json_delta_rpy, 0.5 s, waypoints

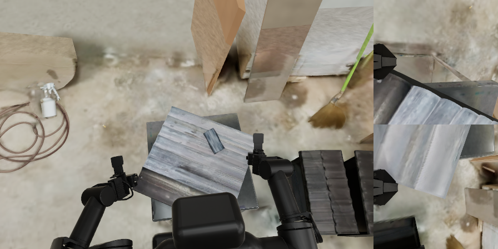R 425 -319 22, 41 -16 -90, -17 -98 10, 0. L 377 282 26, 40 -21 -89, 4 -97 25, 0. Camera 59 34 1376, 39 -2 -92, -10 -100 -2

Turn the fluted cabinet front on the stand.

{"right": {"position": {"x": 98.6, "y": 24.2, "z": 4.2}, "rotation": {"roll": 5.3, "pitch": -2.0, "yaw": 3.6}}, "left": {"position": {"x": -106.7, "y": -44.6, "z": -3.3}, "rotation": {"roll": 6.9, "pitch": -2.0, "yaw": -1.4}}}
